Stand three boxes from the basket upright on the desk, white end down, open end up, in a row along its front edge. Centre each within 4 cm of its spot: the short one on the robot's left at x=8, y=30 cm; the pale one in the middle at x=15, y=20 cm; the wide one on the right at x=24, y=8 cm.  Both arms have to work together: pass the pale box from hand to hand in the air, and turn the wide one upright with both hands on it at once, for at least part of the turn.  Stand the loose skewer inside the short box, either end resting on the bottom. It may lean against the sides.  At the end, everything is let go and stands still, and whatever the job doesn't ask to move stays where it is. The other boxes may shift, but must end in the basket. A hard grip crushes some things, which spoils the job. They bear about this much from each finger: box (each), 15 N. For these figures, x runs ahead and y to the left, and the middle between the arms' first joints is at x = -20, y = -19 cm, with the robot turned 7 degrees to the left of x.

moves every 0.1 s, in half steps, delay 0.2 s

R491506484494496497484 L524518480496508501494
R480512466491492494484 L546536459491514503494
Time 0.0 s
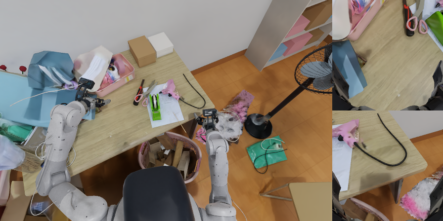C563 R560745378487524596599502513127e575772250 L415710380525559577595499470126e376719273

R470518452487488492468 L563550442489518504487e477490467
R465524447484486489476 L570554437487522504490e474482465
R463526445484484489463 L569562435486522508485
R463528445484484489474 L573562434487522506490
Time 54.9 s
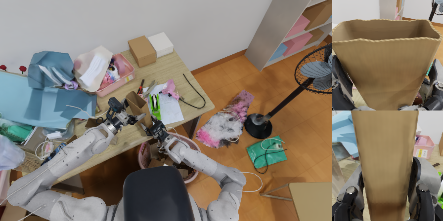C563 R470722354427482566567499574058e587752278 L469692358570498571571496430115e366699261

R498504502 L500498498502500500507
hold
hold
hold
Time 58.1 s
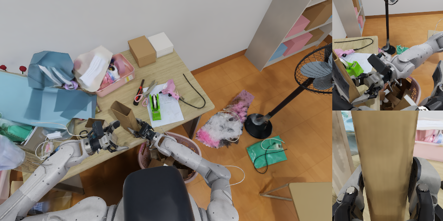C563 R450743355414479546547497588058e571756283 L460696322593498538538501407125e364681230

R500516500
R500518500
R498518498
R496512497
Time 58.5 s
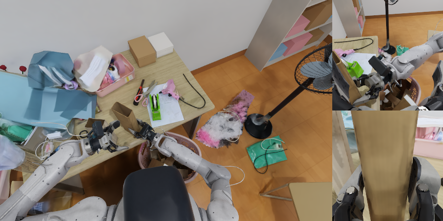C563 R451746355414479546548497588058e571756282 L460696322593498538538501407125e364681230

R496516497
R496520497
R500500500500500500500
hold
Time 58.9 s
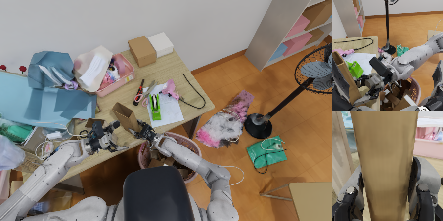C563 R451746355414478546548497588058e571757282 L460696322593498538538501407125e364681230

hold
hold
R500502500500500500531
R500502500500500500531
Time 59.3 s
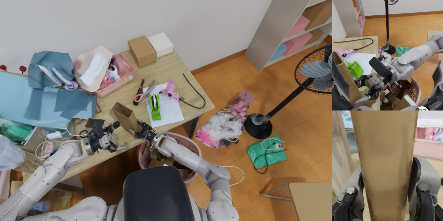C563 R451746355414478546548497588058e571757282 L460696322593498538538501407125e364681230

R500502500500500500521
R500502500500500500505
hold
hold
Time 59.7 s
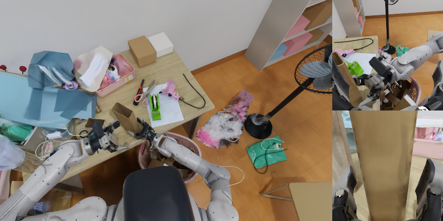C563 R451746355414478546548497588087e572757282 L460696322593498538538501407125e364681230

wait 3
R518504489
R538510478
R552510473
R554506469
R559500466
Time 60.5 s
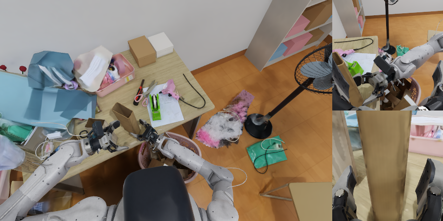C563 R457748352414478546547497588087e578757279 L460696322593498538538501407125e364681230

R563498465
R538496480
R511496494
R498494498
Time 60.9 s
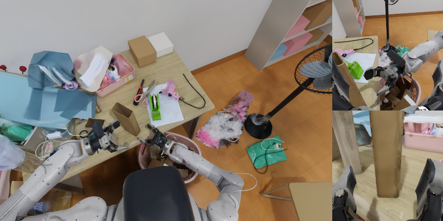C563 R468749346414478546548497588087e587756273 L460696322593498538538501407125e364681230

R500496500
hold
hold
hold
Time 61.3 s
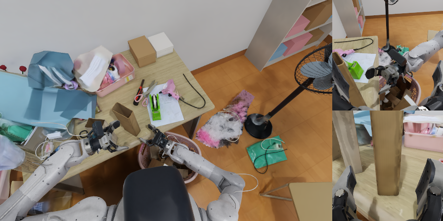C563 R468749346414478546548497588087e588756273 L460696322593498538538501407125e364681230

hold
hold
hold
hold
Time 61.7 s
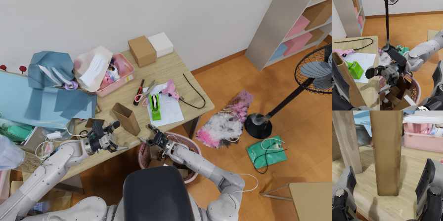C563 R468748346414478546548497588087e588756273 L460696322593498538538501407125e364681230

hold
hold
hold
hold
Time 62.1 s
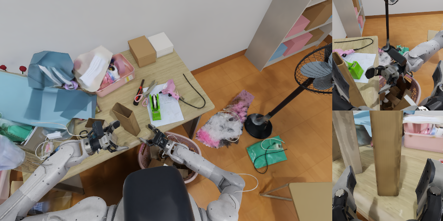C563 R468748346414478546548497588087e588756273 L460696322593498538538501407125e364681230

hold
hold
hold
hold
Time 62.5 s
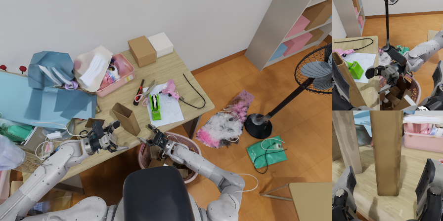C563 R468748346414478546548497588087e588756273 L460696322593498538538501407125e364681230

done
